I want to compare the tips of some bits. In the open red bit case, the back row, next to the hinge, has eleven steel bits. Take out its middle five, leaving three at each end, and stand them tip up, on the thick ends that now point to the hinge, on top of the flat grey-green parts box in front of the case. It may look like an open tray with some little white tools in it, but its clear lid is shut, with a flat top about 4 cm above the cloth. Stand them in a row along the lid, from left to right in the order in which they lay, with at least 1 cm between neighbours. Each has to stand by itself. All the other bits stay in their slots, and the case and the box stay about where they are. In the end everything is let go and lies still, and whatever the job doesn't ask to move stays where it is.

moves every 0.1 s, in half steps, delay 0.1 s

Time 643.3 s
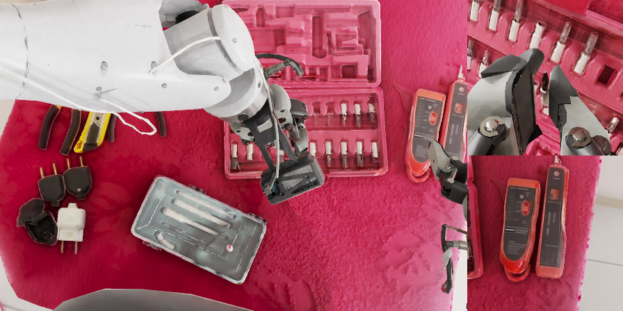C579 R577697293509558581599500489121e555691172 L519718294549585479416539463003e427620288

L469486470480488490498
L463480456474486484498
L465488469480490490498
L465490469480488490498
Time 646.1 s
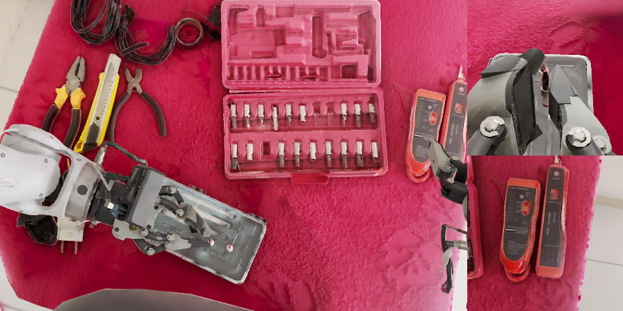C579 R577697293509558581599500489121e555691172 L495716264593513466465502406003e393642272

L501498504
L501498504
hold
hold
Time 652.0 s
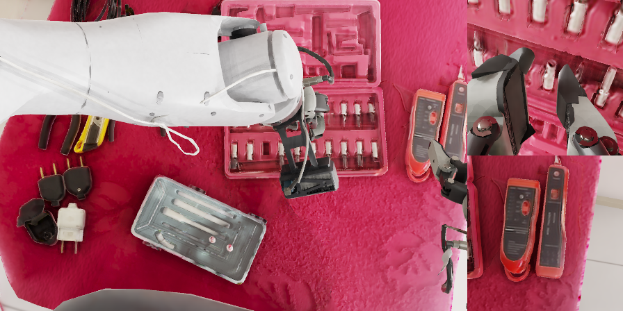C579 R577697293509558581599500489121e555691172 L527729307532595505406532489013e443625287

L501510504528516517500
L504508495517512511500e533484495
L504502495507506504500e518486497
hold
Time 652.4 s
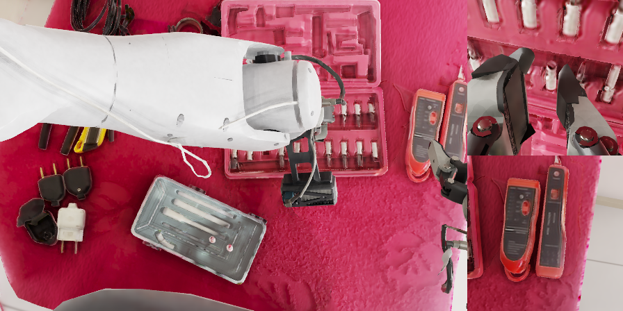C579 R577697293509558581599500489121e555691172 L526730308526595516403526498013e447623287

hold
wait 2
L501506498
L501510498
L500512500
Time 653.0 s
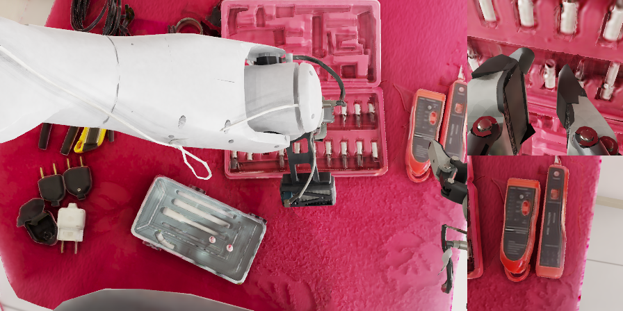C579 R577697293509558581599500489121e555691172 L527731308525595516403526499013e448623287

L500512500
L500510500
L501508498
L502506501
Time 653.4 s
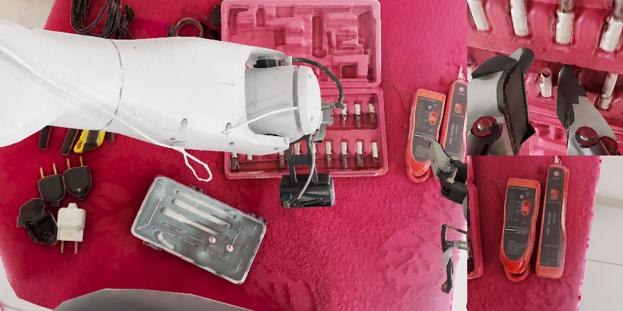C579 R577697293509558581599500489121e555691172 L526733308525595516403526499013e449624286

L502506499e509492498
L501506498e509492498
L499504502
L499504502
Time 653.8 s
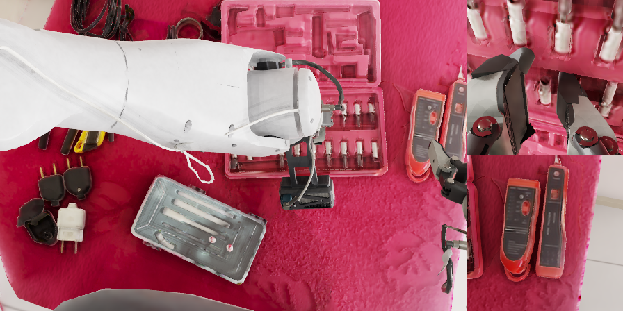C579 R577697293509558581599500489121e555691172 L526734308525595516403525500013e450624286

L502504501
L500506500
L501506498
L499506498498500499487
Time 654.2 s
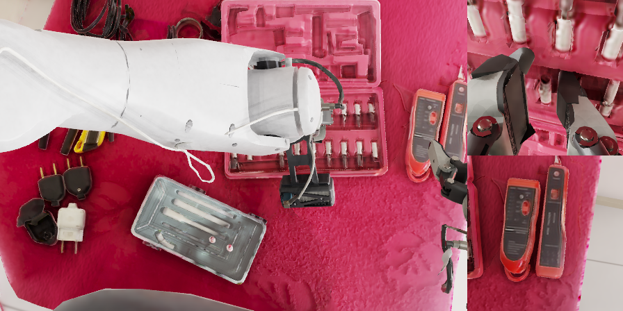C579 R577697293509558581599500489121e555691172 L527734308525595516403526499013e450624286

L500500500500500500487
L500500500500500500495
hold
hold
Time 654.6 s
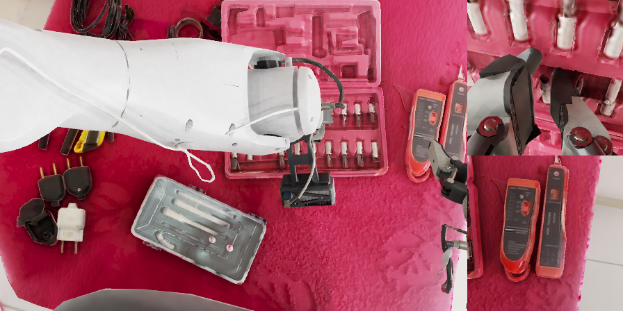C579 R577697293509558581599500489121e555691172 L527734308526595516403526500005e450624286

hold
L501498498
L501494498
L500486500
L499480504
L498470499488492492496
L495466494474486484496
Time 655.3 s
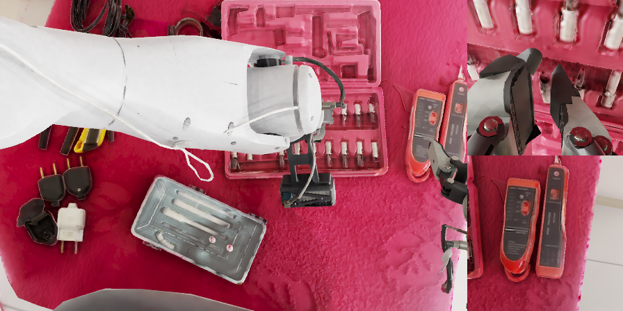C579 R577697293509558581599500489121e555691172 L527731307527595513404528497005e447622287

L481458488470484481496
L469456478470482483496
L460458465468484482496
L455460462468484480496
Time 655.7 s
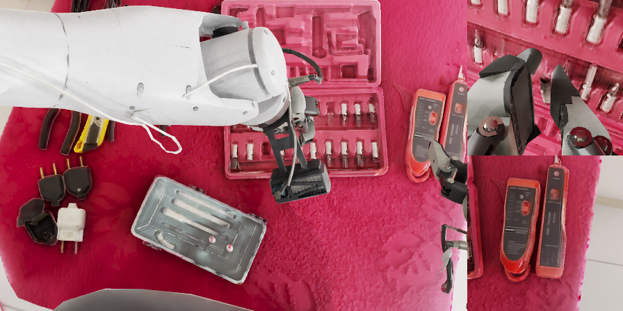C579 R577697293509558581599500489121e555691172 L522723302539592495410537479005e434619288

L449468460468482482496
L449472455470482483496
L449476454470484483496
L446480450468484482496
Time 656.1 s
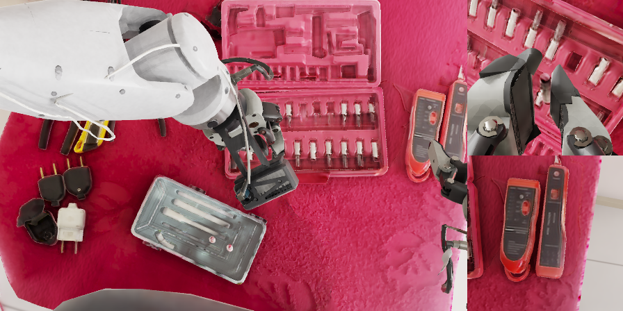C579 R577697293509558581599500489121e555691172 L512717292551584481418542461005e417619287

L445484452468484482496
L444488450468484482496
L445492448467482484496
L445496448467482484496
